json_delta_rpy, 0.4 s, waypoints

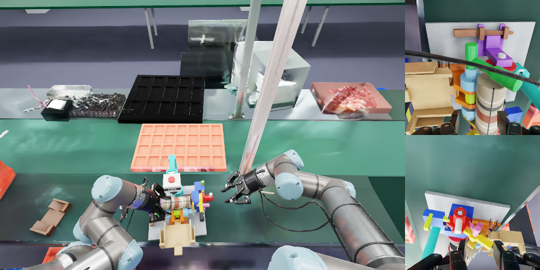R 365 -61 157, -14 74 -66, -95 -28 -11, 41. L 309 168 154, 24 -46 -86, 97 15 19, 55. Camera -59 10 974, 68 4 -73, 5 -100 0

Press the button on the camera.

{"right": {"position": {"x": -12.1, "y": 8.3, "z": -3.3}, "rotation": {"roll": 3.0, "pitch": -5.2, "yaw": 1.7}, "grip": 0.34}, "left": {"position": {"x": -17.9, "y": 9.8, "z": 25.2}, "rotation": {"roll": -0.4, "pitch": 0.0, "yaw": 0.1}, "grip": 0.15}}
